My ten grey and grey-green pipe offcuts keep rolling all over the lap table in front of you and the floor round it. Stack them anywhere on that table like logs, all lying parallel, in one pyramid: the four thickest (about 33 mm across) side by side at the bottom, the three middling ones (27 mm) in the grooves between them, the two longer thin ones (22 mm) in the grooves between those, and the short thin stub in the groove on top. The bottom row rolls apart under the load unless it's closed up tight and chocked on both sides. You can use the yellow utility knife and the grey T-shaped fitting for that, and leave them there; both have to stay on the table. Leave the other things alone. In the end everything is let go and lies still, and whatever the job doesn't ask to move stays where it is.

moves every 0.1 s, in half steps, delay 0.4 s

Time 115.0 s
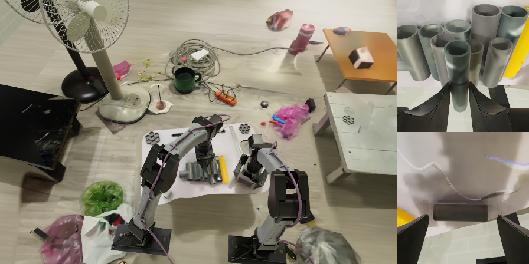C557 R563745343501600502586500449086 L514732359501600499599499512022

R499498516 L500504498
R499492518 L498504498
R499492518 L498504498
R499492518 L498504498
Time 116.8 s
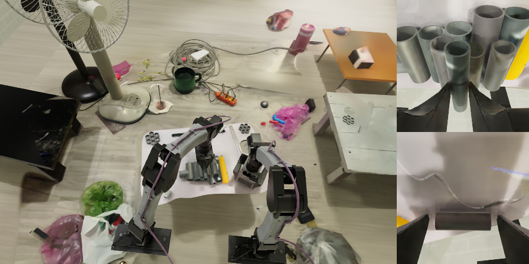C557 R563747345501600499586498449086 L514733359500600498599500512023

R500500500500500500460
R500500500500500500460
L500484502504500498500
L502470502506500496500
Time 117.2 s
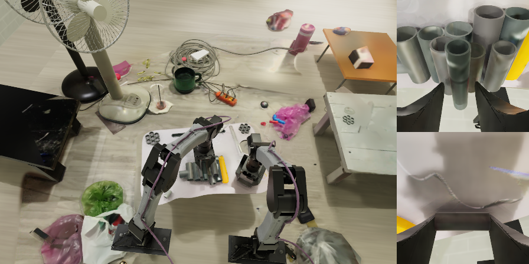C557 R563747345501600499586498449062 L514733359500600498599500512038

L502444502511500491500
L504416506519500485500
L500400502525508482521
L496396498527516482521
L481422485523534489512
L470452474518550497500
R500486500506500500490 L455480461516574503500
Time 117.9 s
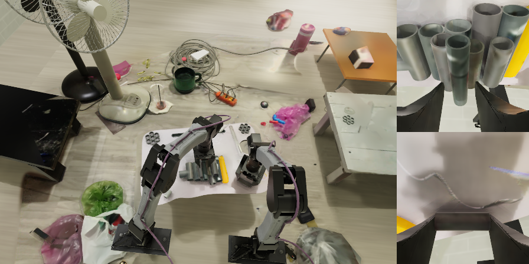C557 R563747345501600499586498449062 L514730359502600501599498512043

R500472500510500499490 L449492457518592507500
R500444502520500501490 L437494446519608509500
R500418502530500500490 L432492444521616509500
R494408502534506500490 L428496444519620511500
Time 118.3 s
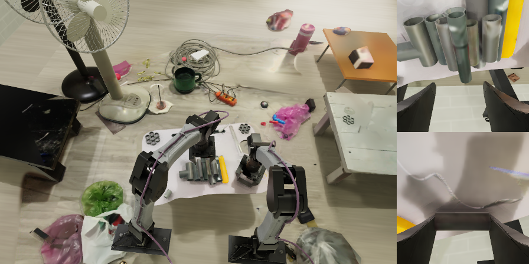C557 R563747345501600499586498449062 L512720357508599509600492497059

R488416495528510500490 L429500446519622511500
R470442494512526501490 L431508452519622513500
R456458501502538502490 L433512456519622513500
R429456522502556504490 L435514458519622513500
